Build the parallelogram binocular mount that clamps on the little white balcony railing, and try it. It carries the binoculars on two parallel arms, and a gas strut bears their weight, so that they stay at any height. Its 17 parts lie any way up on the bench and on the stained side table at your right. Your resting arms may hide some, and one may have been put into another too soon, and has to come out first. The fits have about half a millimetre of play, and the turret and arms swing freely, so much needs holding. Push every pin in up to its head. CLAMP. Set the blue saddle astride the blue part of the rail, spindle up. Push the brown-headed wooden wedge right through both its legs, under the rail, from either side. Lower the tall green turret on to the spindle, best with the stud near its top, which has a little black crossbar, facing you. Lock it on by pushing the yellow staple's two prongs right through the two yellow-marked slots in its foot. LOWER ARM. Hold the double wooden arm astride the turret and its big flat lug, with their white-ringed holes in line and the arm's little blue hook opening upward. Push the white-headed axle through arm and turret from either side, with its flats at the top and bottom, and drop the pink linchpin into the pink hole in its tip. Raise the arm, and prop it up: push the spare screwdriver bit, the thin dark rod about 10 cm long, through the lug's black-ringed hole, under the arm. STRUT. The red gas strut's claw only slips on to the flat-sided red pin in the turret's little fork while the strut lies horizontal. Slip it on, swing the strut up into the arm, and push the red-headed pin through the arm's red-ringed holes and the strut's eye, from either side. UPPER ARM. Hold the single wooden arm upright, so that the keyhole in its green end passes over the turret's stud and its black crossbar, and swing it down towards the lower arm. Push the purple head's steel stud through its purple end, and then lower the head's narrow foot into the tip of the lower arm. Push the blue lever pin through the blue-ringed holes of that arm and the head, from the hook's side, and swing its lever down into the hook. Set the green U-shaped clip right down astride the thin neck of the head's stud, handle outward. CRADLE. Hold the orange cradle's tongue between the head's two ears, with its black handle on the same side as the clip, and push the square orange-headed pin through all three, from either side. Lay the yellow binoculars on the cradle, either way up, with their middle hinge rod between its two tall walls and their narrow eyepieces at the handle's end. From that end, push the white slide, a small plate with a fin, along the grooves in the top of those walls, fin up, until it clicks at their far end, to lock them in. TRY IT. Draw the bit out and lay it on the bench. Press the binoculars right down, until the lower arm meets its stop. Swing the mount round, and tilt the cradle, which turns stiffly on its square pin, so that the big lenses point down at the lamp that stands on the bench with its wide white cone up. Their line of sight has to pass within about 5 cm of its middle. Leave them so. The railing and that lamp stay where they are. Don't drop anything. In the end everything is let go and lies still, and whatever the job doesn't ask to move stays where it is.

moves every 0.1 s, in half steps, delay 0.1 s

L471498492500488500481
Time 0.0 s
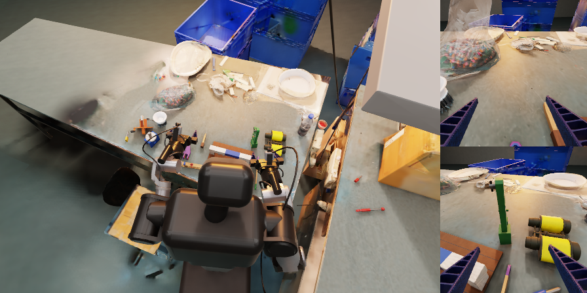C561 R560781397493530595600498507104e572769266 L456779431524527593597498475104e433776303

L441496482500476500481
L439496480500476500489e500502472
L439494480500478500479e490500475
L436494478500476504480
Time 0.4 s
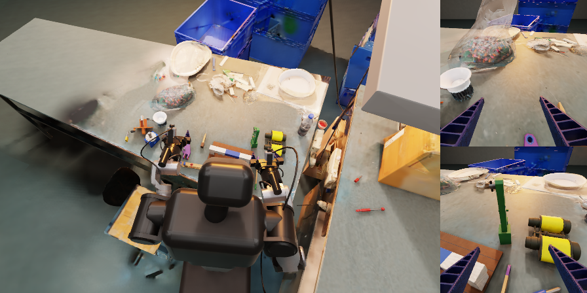C561 R560781397493530595600498507104e572769266 L446778428510527596599498490080e436776299

L440496478500476502490
L440496478500478500479e497500480
L432496478500474500480e489500483
L443496480500478502489
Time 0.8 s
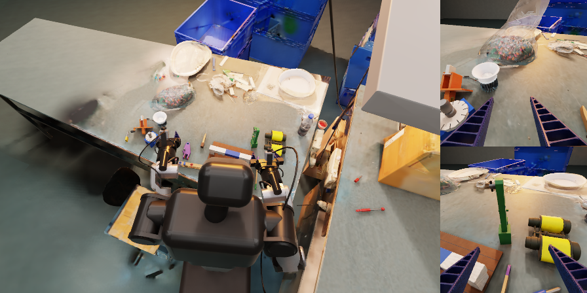C561 R560781397493530595600498507104e572769266 L432777424492527596600499508052e438777295

L447496479500478500489
L436496478500476500490
L443496480500478500495e489500493
L465498488500486500500e478498495
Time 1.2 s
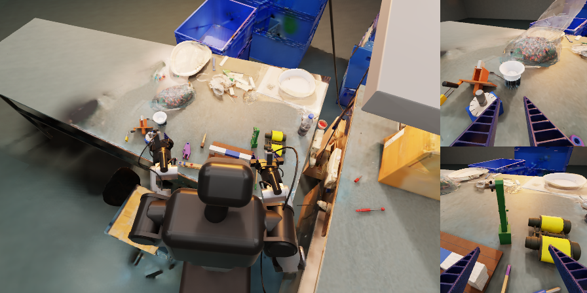C561 R560781397493530595600498507104e572769266 L420776420476526593597499525037e440777293

L475498492500490502500
L473498490500490502500
L473500490500490500500e478498497
L475500490500490500500e466496498
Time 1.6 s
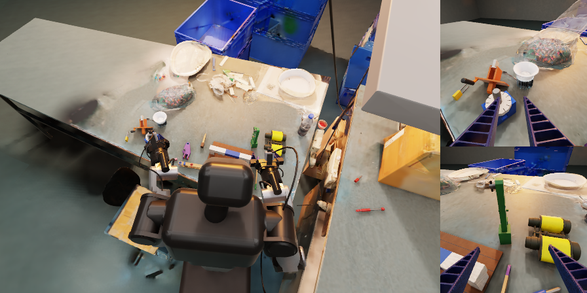C561 R560781397493530595600498507104e572769266 L414775418468526591594500533037e438776292

L484500493498494502500
L488500495498496500500
L486498495500494500500
L484496495502494500500e462494502
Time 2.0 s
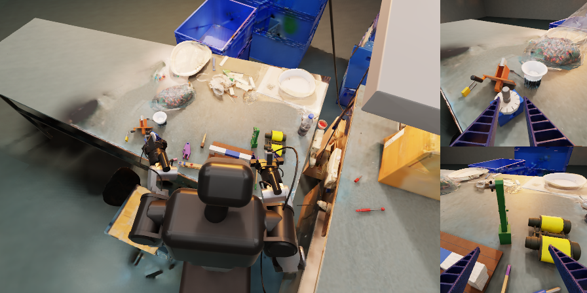C561 R560781397493530595600498507104e572769266 L410775416463526589593500538037e433776292

L486498497500494500500e450492501
L490500497
hold
hold
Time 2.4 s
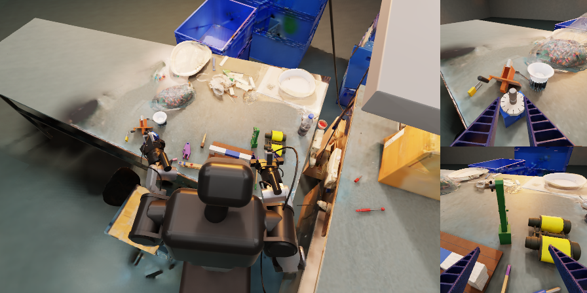C561 R560781397493530595600498507104e572769266 L407775416460526588591501541037e428775293

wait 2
L495526512
L491548523
L489556523
L493540516e467492510
